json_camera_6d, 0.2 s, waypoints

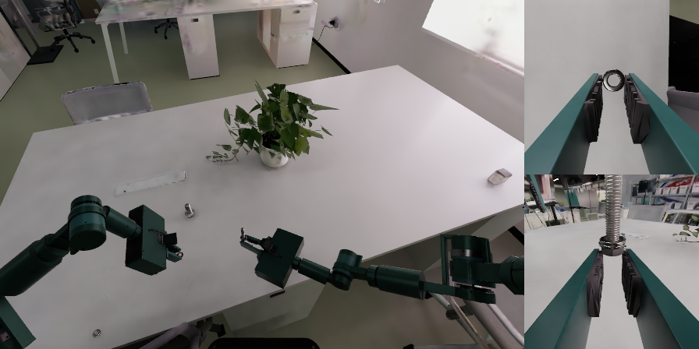R -50 212 790, -87 -25 43, 48 -66 58, 16. L -250 230 719, 32 56 77, 28 71 -64, 19. Base. Camera 853, 0 -66 -75
{"right": {"position": [-0.050, 0.212, 0.790], "rotation": [-0.133, -0.711, -0.690, 0.477, -0.656, 0.585], "gripper": 0.016}, "left": {"position": [-0.250, 0.230, 0.719], "rotation": [0.903, -0.424, -0.073, 0.284, 0.714, -0.639], "gripper": 0.019}, "base": [0.000, 0.000, 0.000]}

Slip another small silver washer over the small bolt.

{"right": {"position": [-0.053, 0.212, 0.787], "rotation": [-0.131, -0.709, -0.693, 0.474, -0.659, 0.585], "gripper": 0.000}, "left": {"position": [-0.208, 0.200, 0.713], "rotation": [0.905, -0.412, -0.110, 0.250, 0.721, -0.647], "gripper": 0.014}, "base": [0.000, 0.000, 0.000]}
